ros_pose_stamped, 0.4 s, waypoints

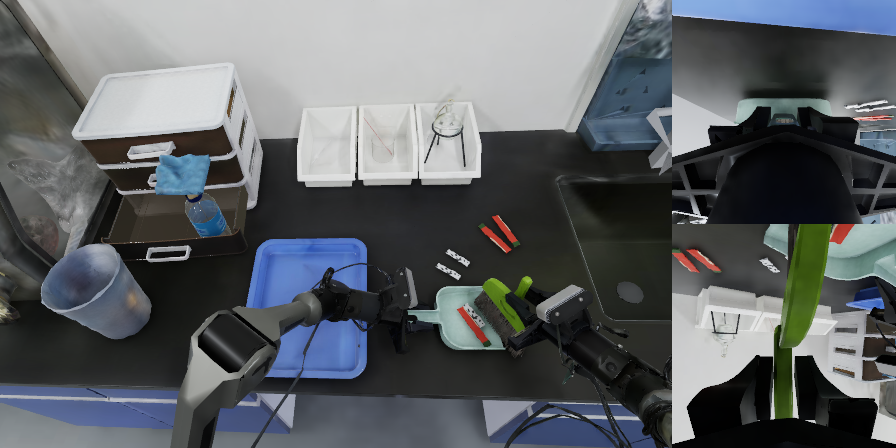R 338 -256 149, 80 48 -37, -54 84 -5, 16. L 338 -94 40, 10 -83 -55, 99 13 -2, 26. Camera -8 -4 852, 58 11 -81, 7 -99 -9
right_pose: {position: {x: 0.3384, y: -0.2557, z: 0.1486}, orientation: {x: -0.245, y: 0.789, z: 0.136, w: 0.547}}
right_gripper: {position: 0.0160}
left_pose: {position: {x: 0.3377, y: -0.0937, z: 0.0398}, orientation: {x: 0.579, y: 0.663, z: -0.318, w: 0.352}}
left_gripper: {position: 0.0259}

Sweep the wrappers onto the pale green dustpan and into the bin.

right_pose: {position: {x: 0.3453, y: -0.2772, z: 0.1784}, orientation: {x: -0.227, y: 0.779, z: 0.129, w: 0.570}}
right_gripper: {position: 0.0097}
left_pose: {position: {x: 0.3379, y: -0.0930, z: 0.0396}, orientation: {x: 0.578, y: 0.665, z: -0.316, w: 0.352}}
left_gripper: {position: 0.0000}
